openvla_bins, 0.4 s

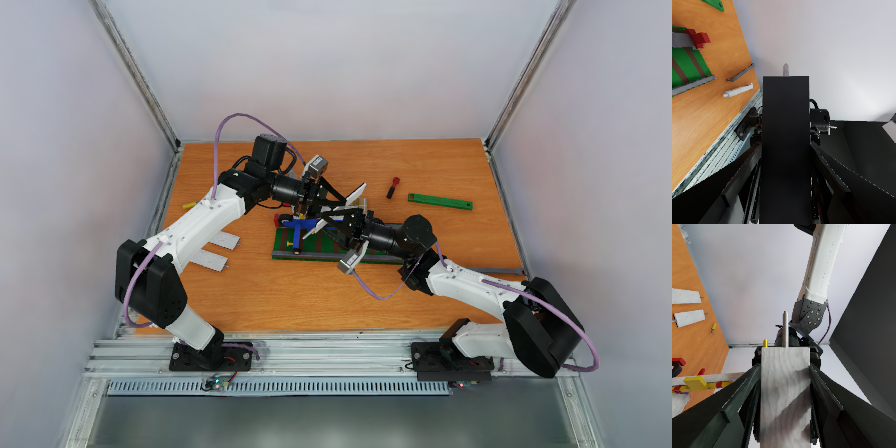R -20 -5 743, -95 -30 -4, 17 -41 -90, 45. L 3 -39 763, 95 30 7, 19 -39 -90, 45. Camera 944, 0 -52 -85

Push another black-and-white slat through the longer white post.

128 128 128 128 128 128 94 128 127 128 128 127 127 166
